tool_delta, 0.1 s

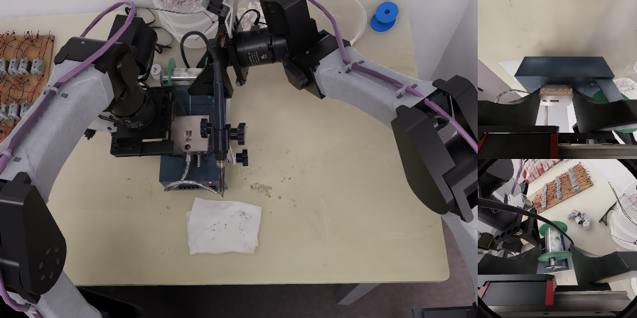R -149 704 425, -98 20 3, 11 40 91, 66. L -188 738 328, 6 100 0, 2 0 100, 64. Camera 848, -10 93 36, 99 11 0

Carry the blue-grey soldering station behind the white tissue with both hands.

R479506500506498499478 L508495535505504497479
